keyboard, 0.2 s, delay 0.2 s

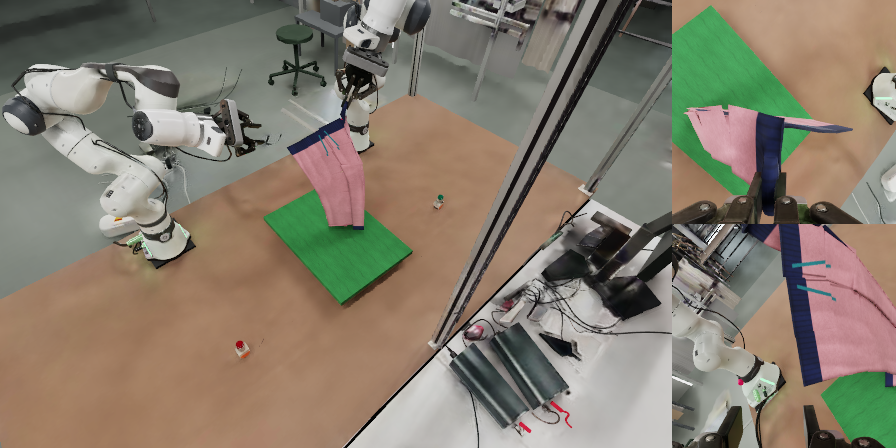R -234 672 937, 64 50 59, 19 64 -74, 46. L 33 607 1006, -37 92 -13, -93 -36 10, 12. Camera 1219, 0 76 65, 100 0 0

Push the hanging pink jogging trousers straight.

L> x12
